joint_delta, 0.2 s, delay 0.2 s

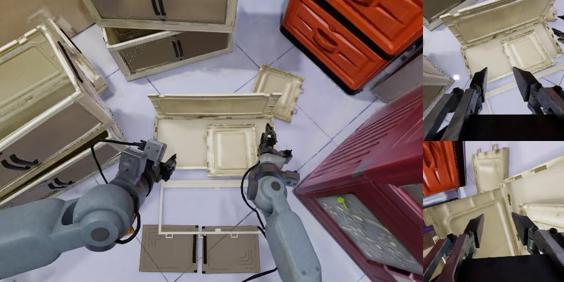R joints -50 74 1 69 125 24 12, 632 -202 134, 83 -4 -56, -55 16 -82, 45. L joints 11 -39 48 -121 -108 26 -64, 469 101 333, 56 -14 -82, -24 -97 0, 39. Camera 323 -36 1016, 27 3 -96, 9 -100 0

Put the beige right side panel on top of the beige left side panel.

R360444490566491397326499 L500500500500500500500501
